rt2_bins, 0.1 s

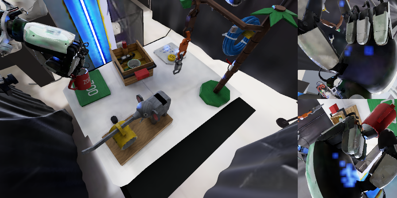R 307 -196 92, -11 5 -99, -53 -85 2, 2, tips 16 85 74, 15 57 77, 15 73 13, 34 72 4, 50 73 -9. L 494 231 255, 30 -49 -82, 49 -66 57, 34, tips 35 -105 68, 35 -44 70, 19 -73 9, 32 -72 -5, 47 -70 -19. Camera 668 -182 402, -41 33 -85, 60 80 2

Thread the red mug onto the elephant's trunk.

0 133 123 129 120 121 137 255 128 128 128 128 128 128 128 128 128 128 128 128 128 128 128 128 128 128 128 128 128 155 128 128 128 128 128 128 128 128 128 128 128 128 128 128 128
